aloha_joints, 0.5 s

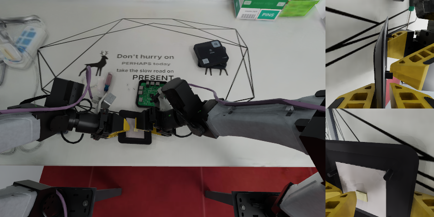R joints 47 108 51 8 -36 57, 219 66 35, -7 79 -60, 4 -60 -80, 52. L joints -13 82 30 -16 54 -31, 207 123 60, 4 -83 -55, 9 -54 83, 13. Camera 54 2 555, 41 1 -91, 2 -100 0
[-0.231, 1.424, 0.520, -0.274, 0.938, -0.548, 0.14, 0.814, 1.893, 0.897, 0.147, -0.635, 0.988, 0.55]

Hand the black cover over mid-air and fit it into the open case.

[-0.262, 1.481, 0.539, -0.036, 1.092, -0.697, 0.00, 0.589, 1.649, 0.687, 0.217, -0.909, 0.960, 0.61]
